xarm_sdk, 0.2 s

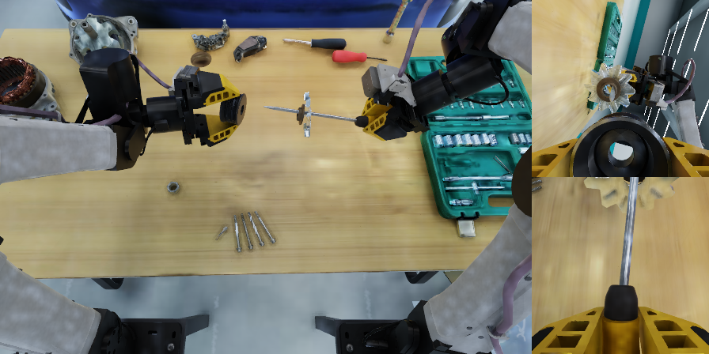R 369 -196 98, -1 66 -75, 100 3 1, 22. L 368 51 140, 22 -97 -13, 28 -6 96, 54. Camera 64 -3 550, 40 -1 -92, 0 -100 1
right.set_servo_cartesian([369.3, -195.6, 97.7, 179.4, -41.3, 92.0])
right.set_gripper_position(196)
left.set_servo_cartesian([368.3, 51.0, 140.0, 97.6, 14.8, 15.0])
left.set_gripper_position(491)

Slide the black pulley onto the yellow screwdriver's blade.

right.set_servo_cartesian([369.2, -195.8, 97.6, 179.3, -41.3, 92.1])
right.set_gripper_position(0)
left.set_servo_cartesian([359.2, 43.3, 141.1, 96.6, 16.5, 12.1])
left.set_gripper_position(363)
